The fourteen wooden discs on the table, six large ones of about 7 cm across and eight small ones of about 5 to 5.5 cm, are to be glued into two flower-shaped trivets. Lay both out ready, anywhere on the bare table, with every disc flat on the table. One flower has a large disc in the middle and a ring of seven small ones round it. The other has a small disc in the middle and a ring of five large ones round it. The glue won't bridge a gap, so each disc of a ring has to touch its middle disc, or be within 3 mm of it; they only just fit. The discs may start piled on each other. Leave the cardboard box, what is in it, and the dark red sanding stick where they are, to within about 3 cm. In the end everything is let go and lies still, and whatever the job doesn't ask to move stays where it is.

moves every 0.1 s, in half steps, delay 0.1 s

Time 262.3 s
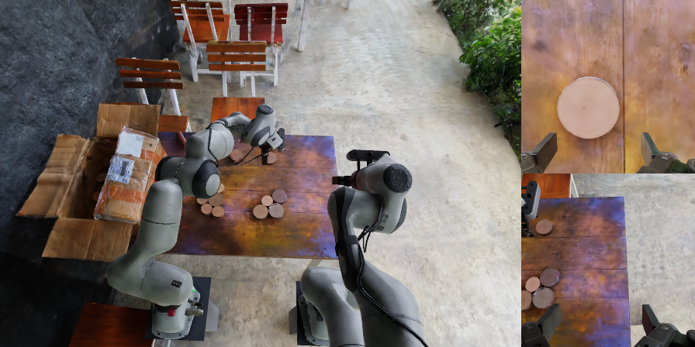C560 R583731373503589546600499496087e559680224 L510816454502600498497498400088e446704362

L490502522
L490500520
L488500520503498505500
L491500517
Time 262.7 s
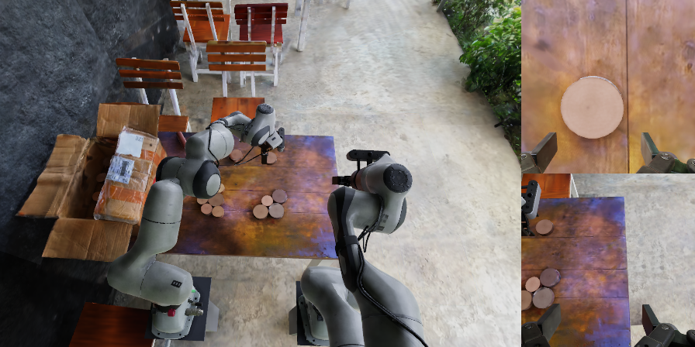C560 R583731373503589546600499496087e559680224 L510817456501600499496499400088e446705362

L496502511
L499502506
hold
hold
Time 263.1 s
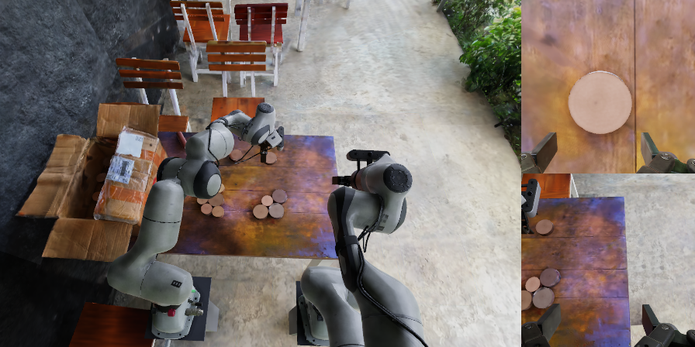C560 R583731373503589546600499496087e559680224 L509817458499600500496500400088e446707363

hold
hold
hold
hold
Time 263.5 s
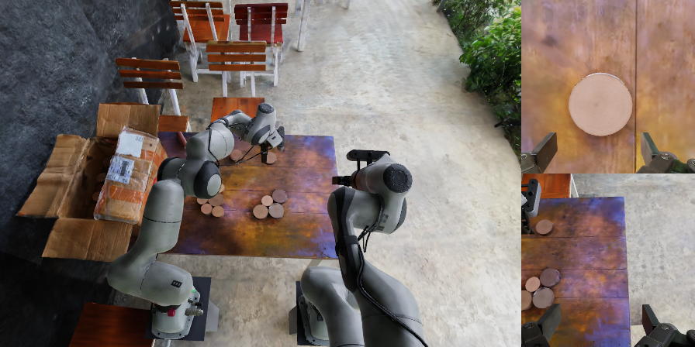C560 R583731373503589546600499496087e559680224 L509817458500600500497500400088e446707363

hold
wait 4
L515508497
L527514497
L529516497
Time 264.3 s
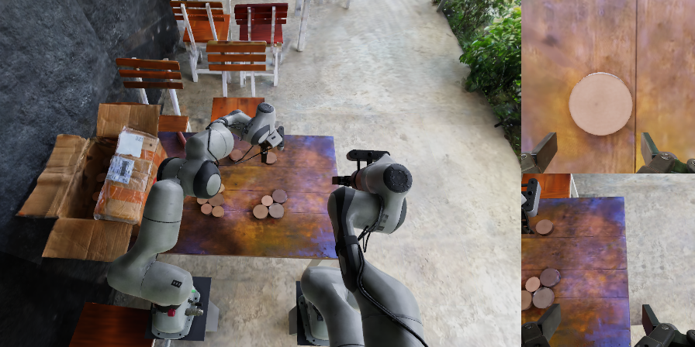C560 R583731373503589546600499496087e559680224 L509817457500600499497499400088e446707363

L533522500
L530526504
L527526507
L522524510
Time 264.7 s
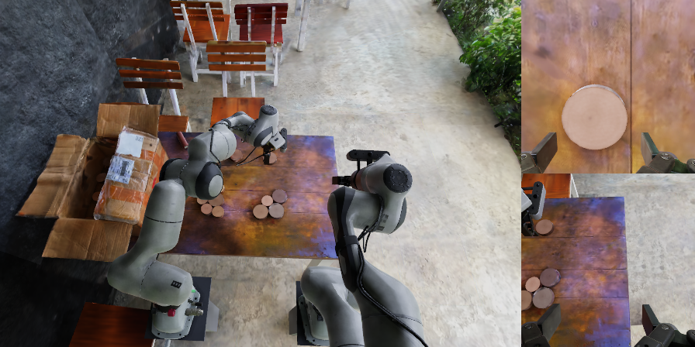C560 R583731373503589546600499496087e559680224 L513819456500600499497499400088e448709363

L518520512
L516518511
L516518511
L517520509
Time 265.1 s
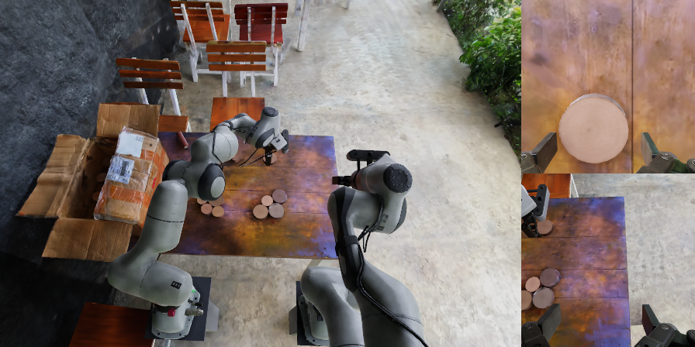C560 R583731373503589546600499496087e559680224 L515822456500600498497498400088e449712364

L514516511
L510514510
L506508509
L504506509
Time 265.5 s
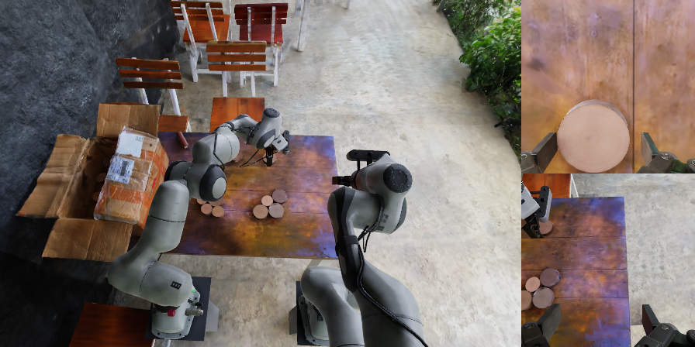C560 R583731373503589546600499496087e559680224 L516823456501600498497498400088e450714364

L504504509
L504504509
L504504509
L503506507
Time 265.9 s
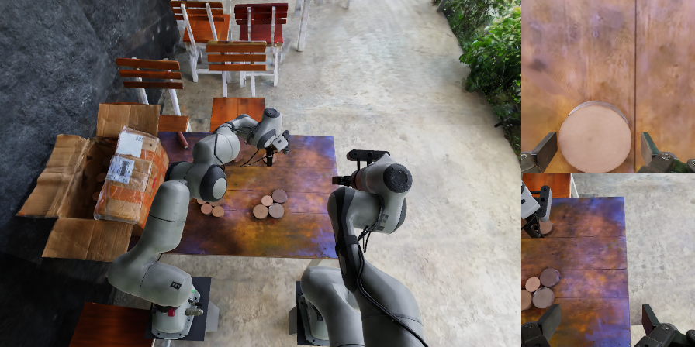C560 R583731373503589546600499496087e559680224 L516823456500600499497499400088e450714364

L501504504
hold
hold
hold
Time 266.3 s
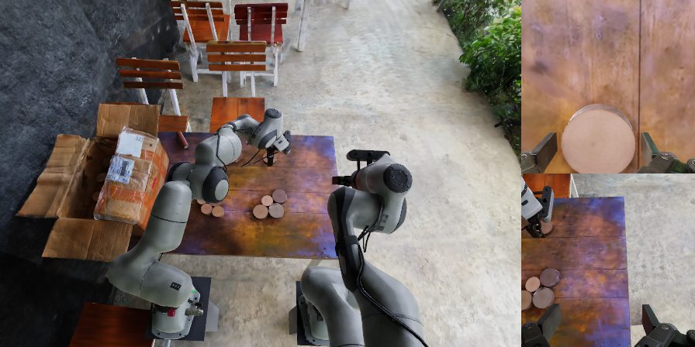C560 R583731373503589546600499496087e559680224 L517824457499600500497500400088e451715364

hold
hold
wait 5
L501498496500500500460
L501498496500500500460
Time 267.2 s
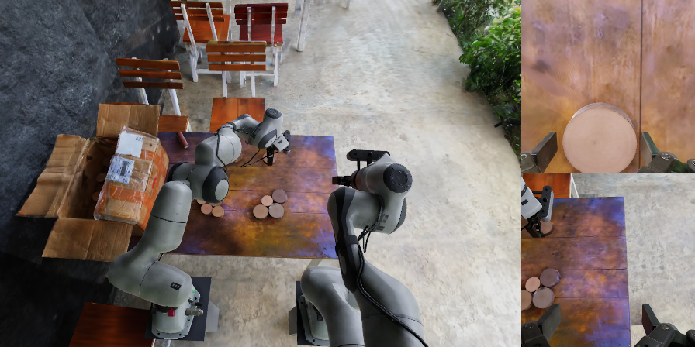C560 R583731373503589546600499496087e559680224 L517824457499600500497500400087e451716364

L501498496500500500460
L501500496500500500460
L501500496500500500460
L501500496500500500460
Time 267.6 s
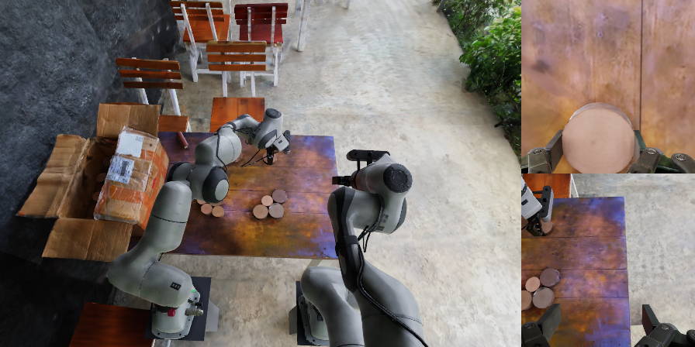C560 R583731373503589546600499496087e559680224 L517824457499600500497500400072e451715364

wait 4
L501488496
L499476496
L495458485500506498490
L489444473500510498490
L477448449500518498490
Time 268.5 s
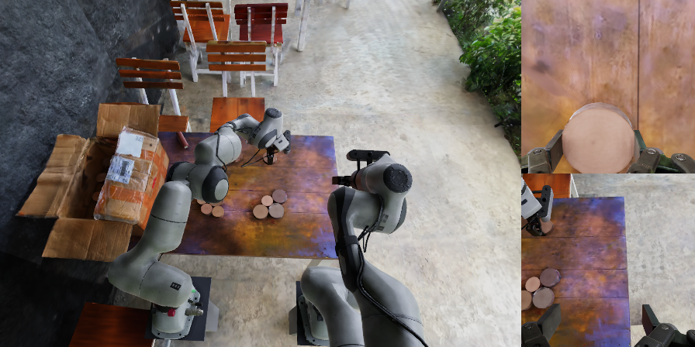C560 R583731373503589546600499496087e559680224 L517822457499600500496500400072e451713363

L465458428498524498490
L457472416498528498490
L450482407500532498490
L449486405500532498490
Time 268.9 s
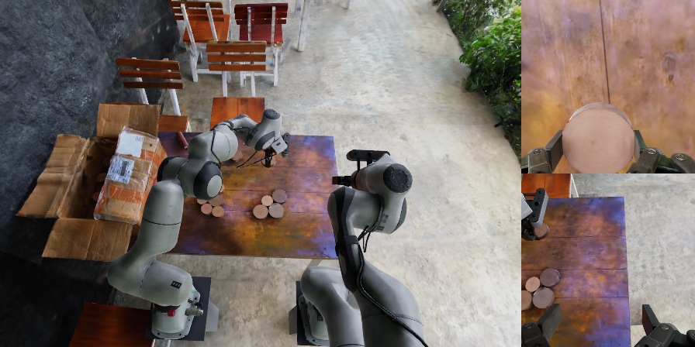C560 R583731373503589546600499496087e559680224 L514818448499600499488499401072e447702360

L447486402502534498490
L459484427504528499490
L460482429504528499490
L462480430504530499490
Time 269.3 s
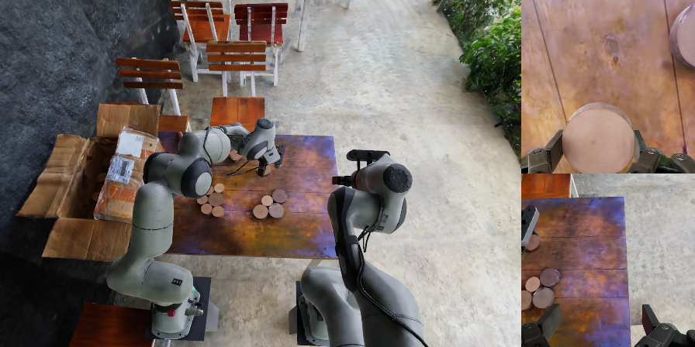C560 R583731373503589546600499496087e559680224 L508818435499600498477497403072e441690356

L460480421504532499490
L468480441506526499490
L467480439506528499490
L465478436506530499490
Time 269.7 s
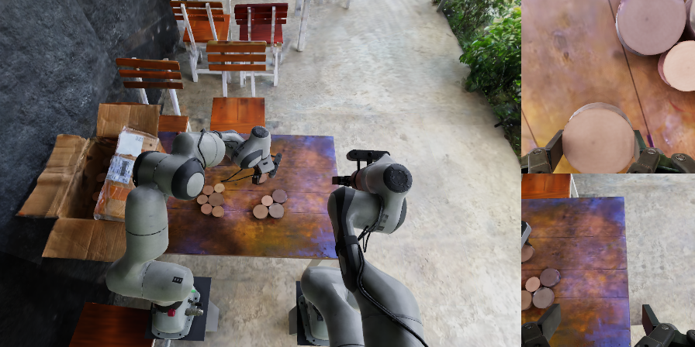C560 R583731373503589546600499496087e559680224 L502818424499600497467497406072e437683351

L463478426507532497490
L472478446507526497490
L468478443507528497490
L468480443507530497490
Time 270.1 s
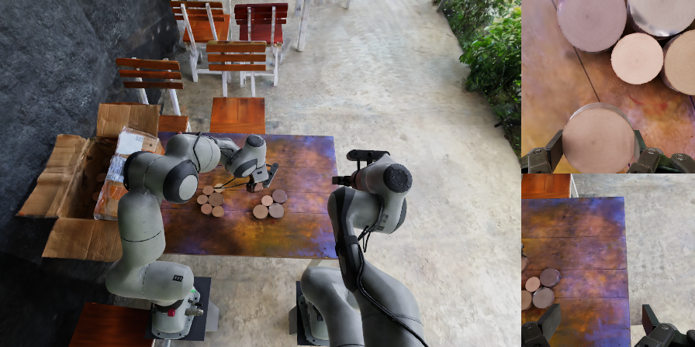C560 R583731373503589546600499496087e559680224 L498818413499600497457497410072e434676346

L470482441507532497490
L479482459507524497490
L487494473507520497490
L494502487507518497490
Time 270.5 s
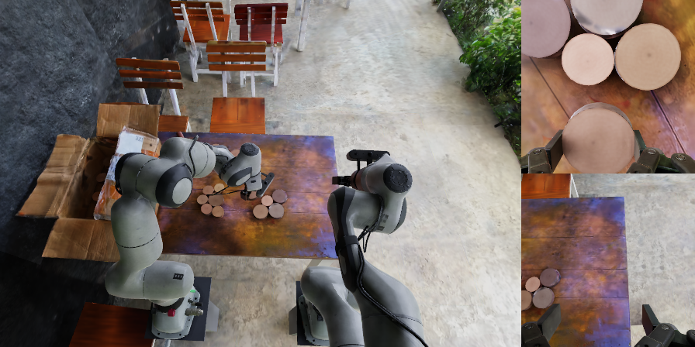C560 R583731373503589546600499496087e559680224 L493818403499600497449497414072e432672342

L499510494507518497490
L504508501507516497490
L509508508507512497490
L514508513507510497490
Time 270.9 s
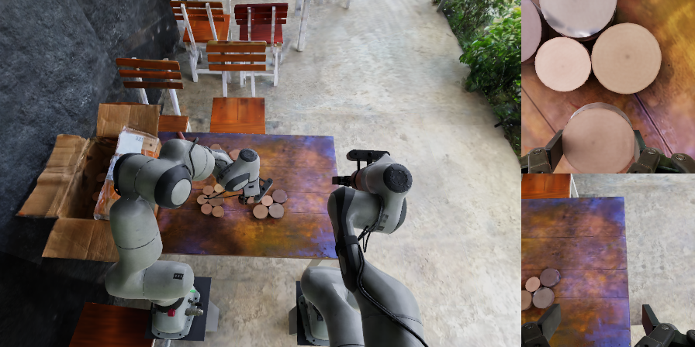C560 R583731373503589546600499496087e559680224 L492820398498600497445496417072e432671341

L519508516507508497490
L523510517507508495490
L528512515507506495490
L530514512507506497490
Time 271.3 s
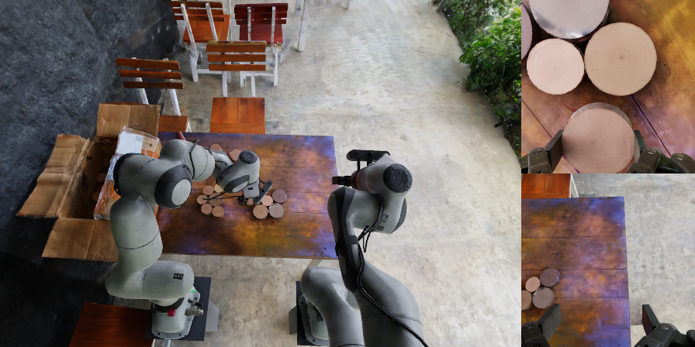C560 R583731373503589546600499496087e559680224 L492821398498600497443497418072e432671341

L530514512505504497490
L528510515505504497490
L525508519505504495490
L522504524505504495490
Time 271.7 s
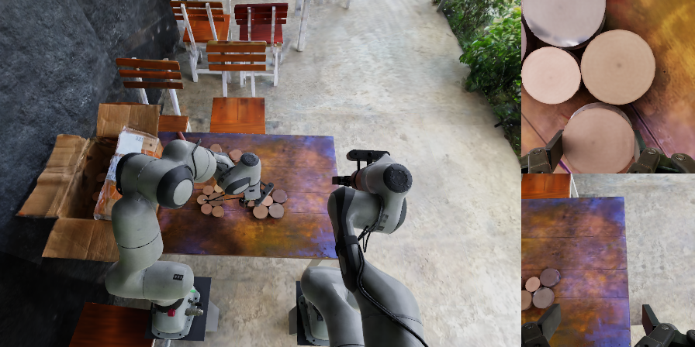C560 R583731373503589546600499496087e559680224 L493823396498600497443497418072e433672341

L520504524505504497490
L520504524505504497490
L520504522505504497490
L520504522505502497490
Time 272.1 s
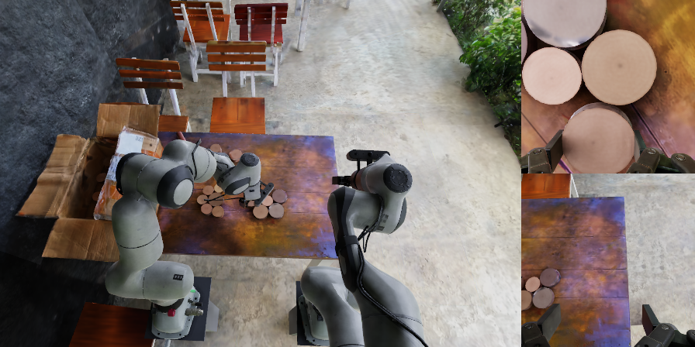C560 R583731373503589546600499496087e559680224 L493823397499600498442498419072e433672342

L517504519
L512502512
L507502507
hold
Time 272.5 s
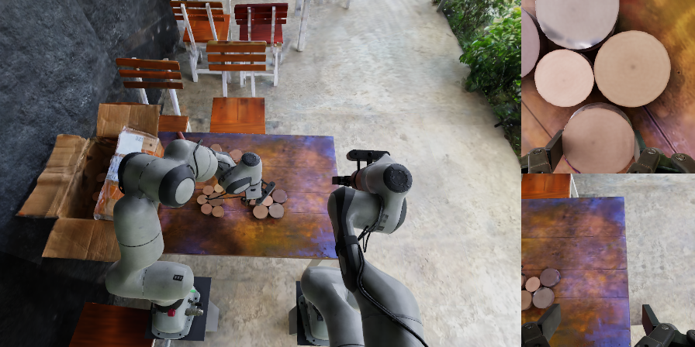C560 R583731373503589546600499496087e559680224 L495823399500600500441500419072e434673343

hold
L496498499
L496496497
L496496497
L498496498
L498496498
L498496498
L498496498
L498496498
L499498496
L501498494
L503498493
L505498493
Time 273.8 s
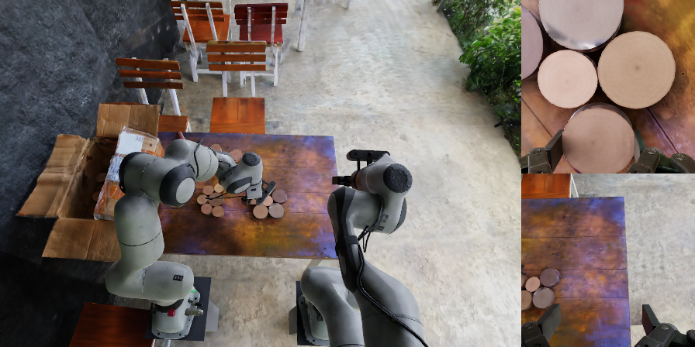C560 R583731373503589546600499496087e559680224 L496824399500600500442500419072e434674343

L503498493
L501498496
L498498498
L496498497
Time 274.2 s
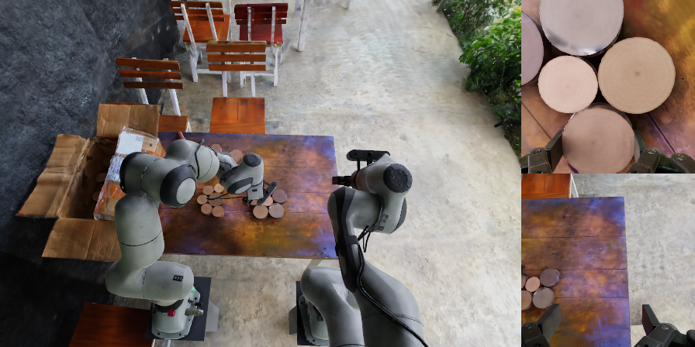C560 R583731373503589546600499496087e559680224 L497824398500600500442500419072e434674343

L496498497
L496498497
L496498497
L496498497
L496498497
L496498497
L496498497
L496498497
L496498499
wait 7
L500500500500500500517
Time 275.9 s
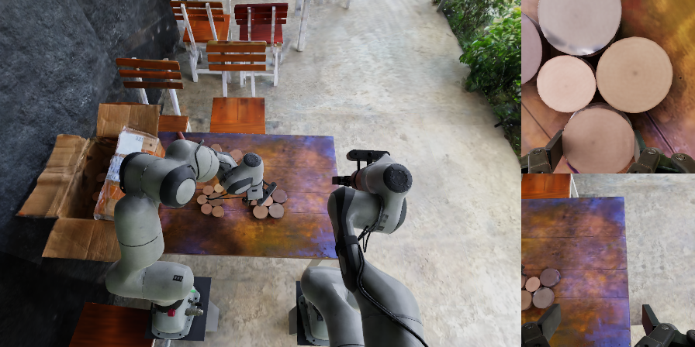C560 R583731373503589546600499496087e559680224 L497823398500600500441500419072e434673343

L500500500500500500516
L500500500500500500516
L500500500500500500510
hold
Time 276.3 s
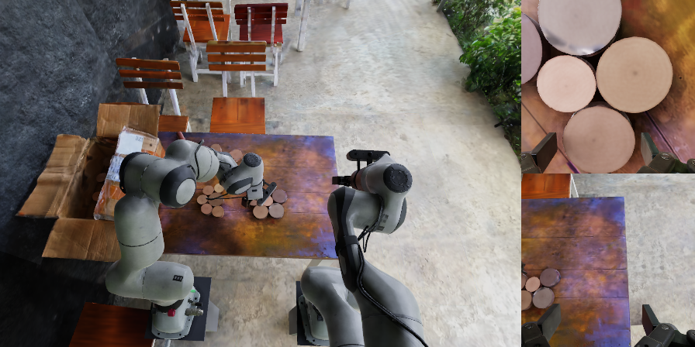C560 R583731373503589546600499496087e559680224 L497823398500600500442500419088e434673343

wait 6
L500490500
L500478500
L496458509500502500500
L493442515498504500500
L485448538498510500500
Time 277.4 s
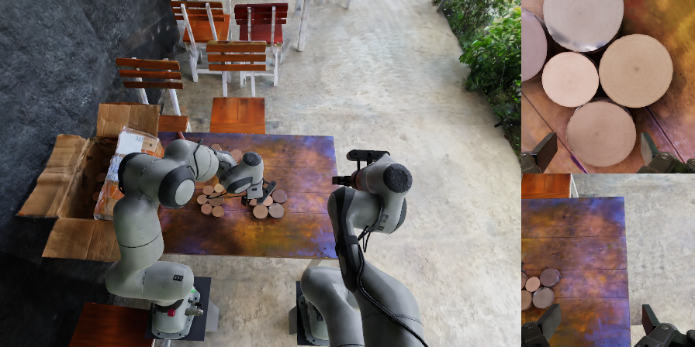C560 R583731373503589546600499496087e559680224 L496821400499600501442500419088e434672342

L479458559496514497500
L478476571496516497500
L482490582495516495500
L486498587493518495500
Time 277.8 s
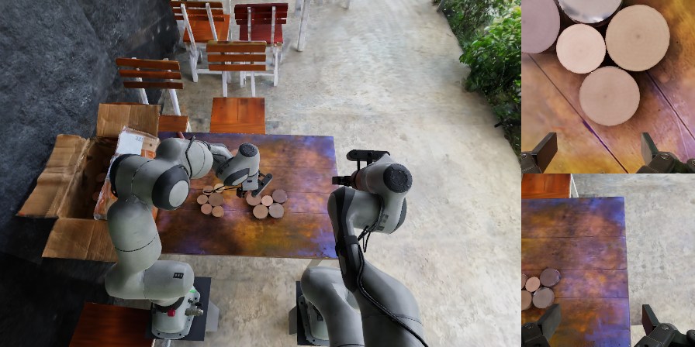C560 R583731373503589546600499496087e559680224 L490814407497600503438501422088e430670340

L490506594493518495500
L503514572491514494500
L506522576491514492500
L503524580491516492500
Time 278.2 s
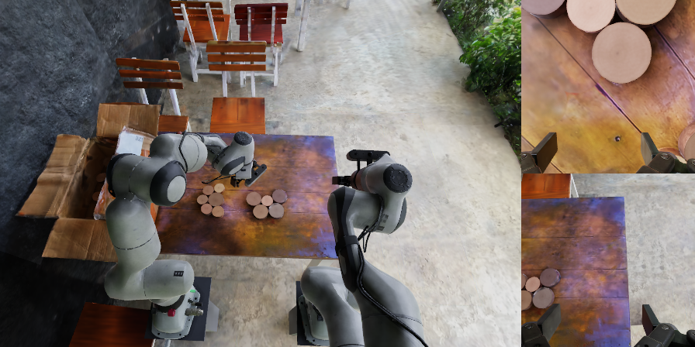C560 R583731373503589546600499496087e559680224 L484811419496600504433500426088e428672342

L497522593491518492500
L500522577491514492500
L497522581491514492500
L496524585491514492500
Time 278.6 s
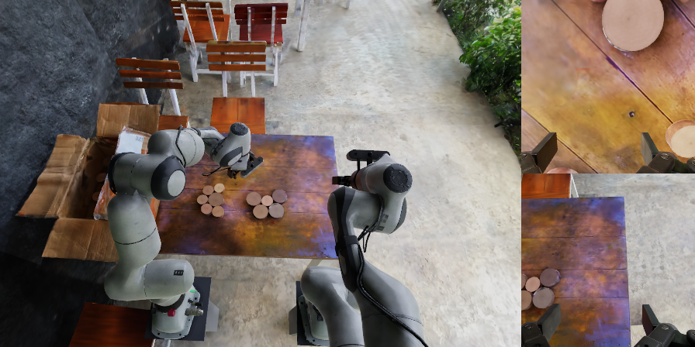C560 R583731373503589546600499496087e559680224 L481810429497600503428500430088e426675347

L492522594493516493500
L500522577493514493500
L497524581493514493500
L494526584491516492500
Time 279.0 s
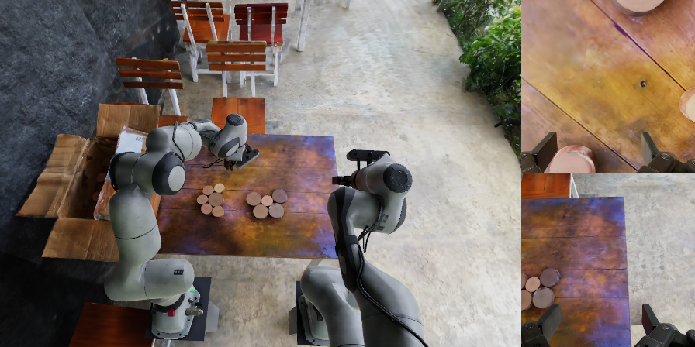C560 R583731373503589546600499496087e559680224 L477810439497600503424500435088e424680351

L490524596493518495500
L495526578493514493500
L495528582493514493500
L495530580493514493500
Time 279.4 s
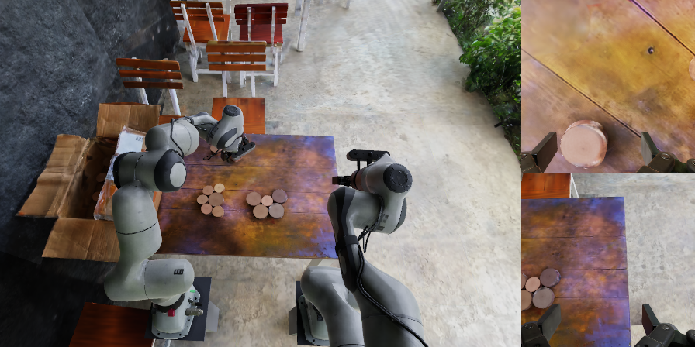C560 R583731373503589546600499496087e559680224 L473809450496600503421499439088e423685356

L493528582493514493500
L493528578493514493500
L501530559493512493500
L505538548493510493500
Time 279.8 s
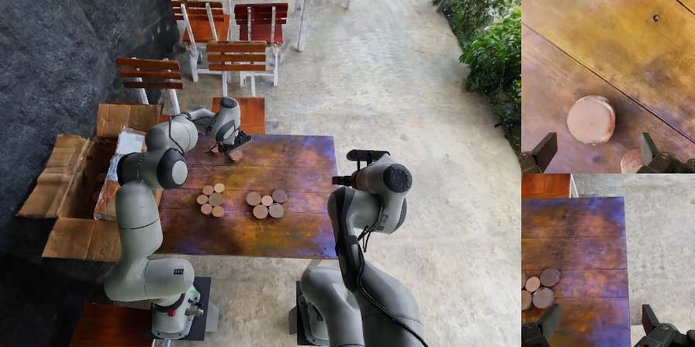C560 R583731373503589546600499496087e559680224 L470809460497600503418499443088e423691359

L509542540493510493500
L509544536493510493500
L510544532495508495500
L511542530495508495500
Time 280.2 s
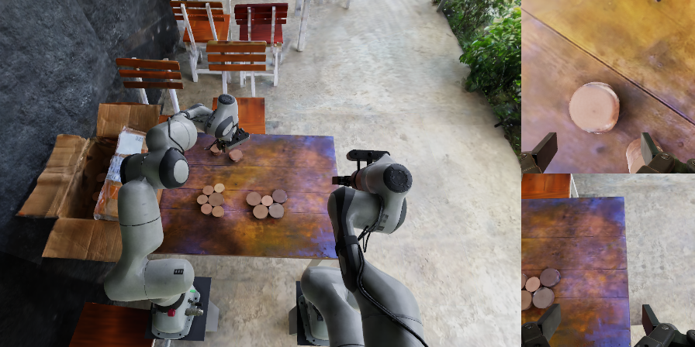C560 R583731373503589546600499496087e559680224 L468810464497600502416499446088e422695362

L511542529495508495500
L509540528495508495500
L507540528495508495500
L508538524494508497500
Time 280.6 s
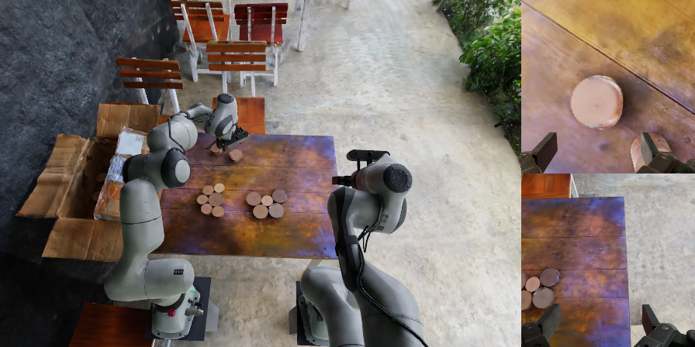C560 R583731373503589546600499496087e559680224 L468812467498600502415499447088e422699364

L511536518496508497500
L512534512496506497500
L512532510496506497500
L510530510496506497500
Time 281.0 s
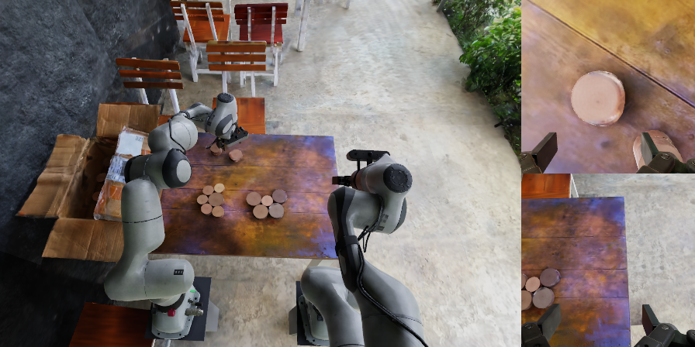C560 R583731373503589546600499496087e559680224 L467813468498600502415499447088e423701365

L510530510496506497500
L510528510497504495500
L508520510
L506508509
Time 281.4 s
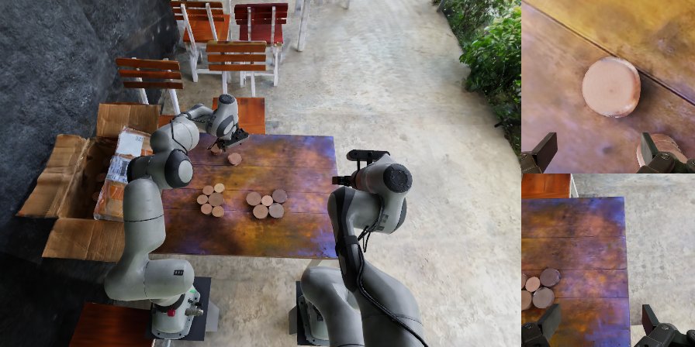C560 R583731373503589546600499496087e559680224 L468816468498600500414499450088e424703366

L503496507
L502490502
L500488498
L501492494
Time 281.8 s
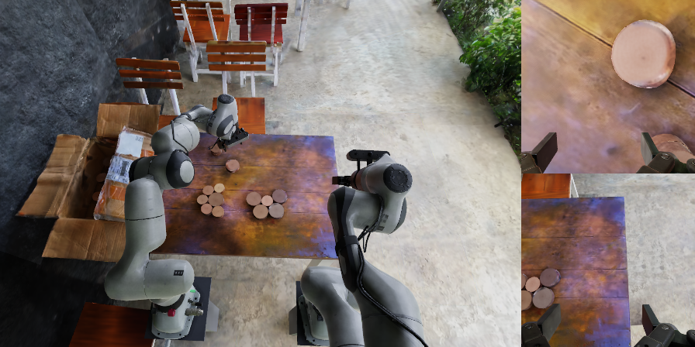C560 R583731373503589546600499496087e559680224 L469817470500600500414500450088e424706367

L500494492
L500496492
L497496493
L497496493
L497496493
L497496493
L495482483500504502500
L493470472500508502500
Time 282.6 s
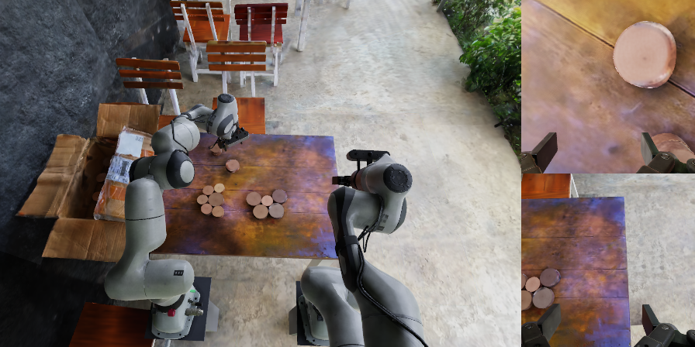C560 R583731373503589546600499496087e559680224 L469817470500600500414500450088e424705366

L491472449500516502500
L486478436500518500500
L485486430500520498500
L488494443501516496500
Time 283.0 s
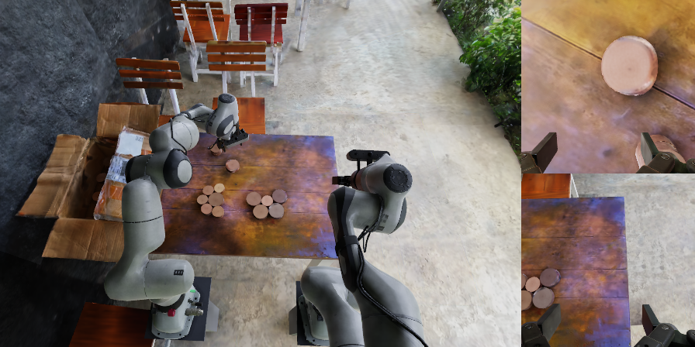C560 R583731373503589546600499496087e559680224 L468813465498600499411498455088e423700364

L492504454503514496500
L497510465503512496500
L503514472505512497500
L504512478505512495500
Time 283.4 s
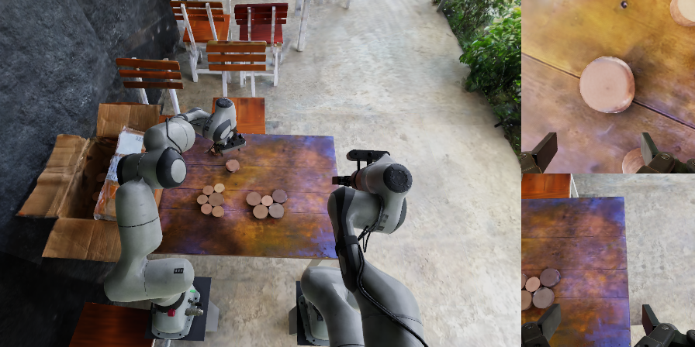C560 R583731373503589546600499496087e559680224 L466814457498600498408497461088e420694361

L505510485505510495500
L503508486505510497500
L500506488505510497500
L502504490507510497500
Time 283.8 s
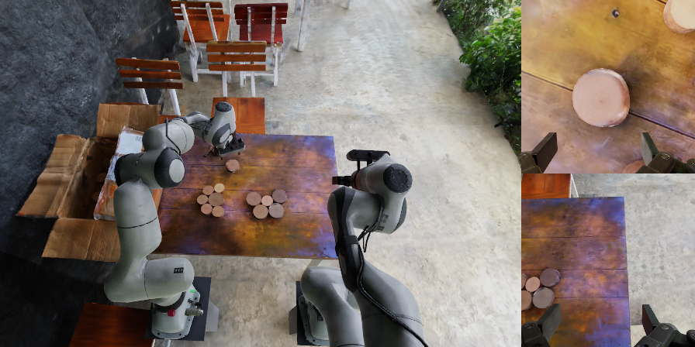C560 R583731373503589546600499496087e559680224 L466816453499600497406498465088e420692360

L503502496507508497500
L504498501507506497500
L503496505507504497500
L505496507507504497500
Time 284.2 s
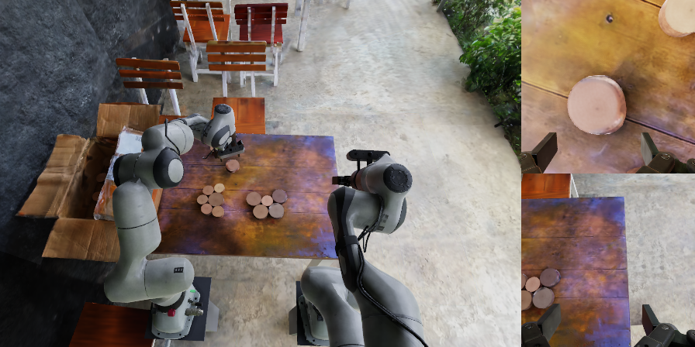C560 R583731373503589546600499496087e559680224 L466817452499600497406498466088e419692360

L504496509507504497500
L504496509507504497500
L503498507506504499500
L501498504
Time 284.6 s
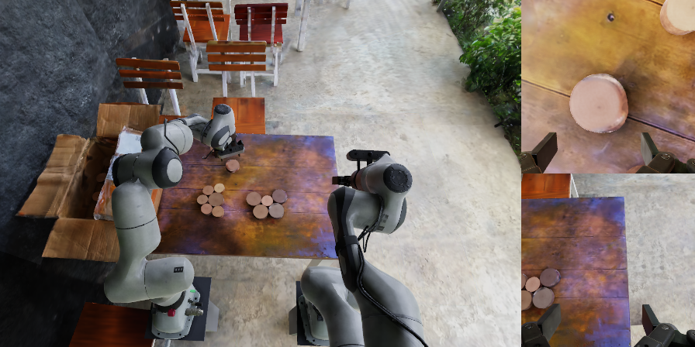C560 R583731373503589546600499496087e559680224 L466816453500600499406499467088e418691360

hold
hold
hold
hold
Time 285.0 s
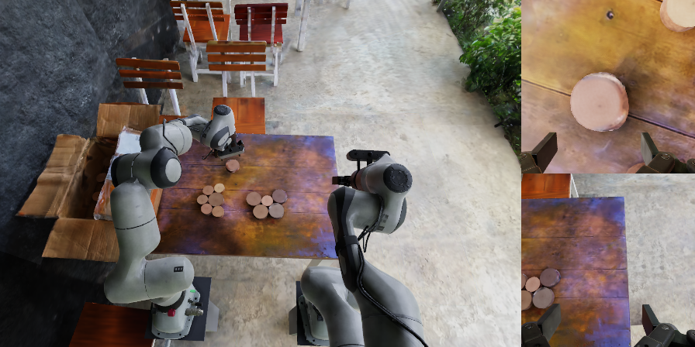C560 R583731373503589546600499496087e559680224 L466816453500600500405500469088e418691360

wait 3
L505510487
L509518475
L509518473
L509520473
L506518477
L503518482
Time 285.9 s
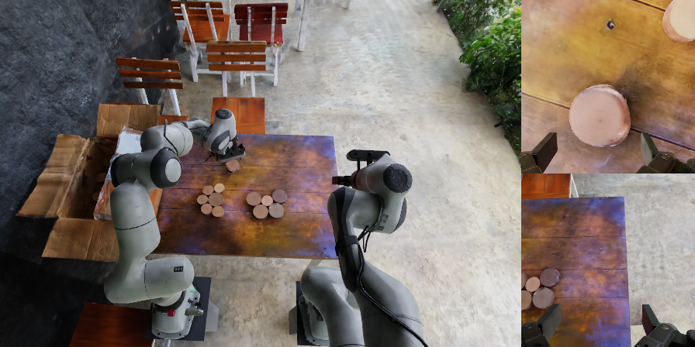C560 R583731373503589546600499496087e559680224 L468819449500600500405500469088e418691359

L503516486
L500512492
L499512494
L499514496
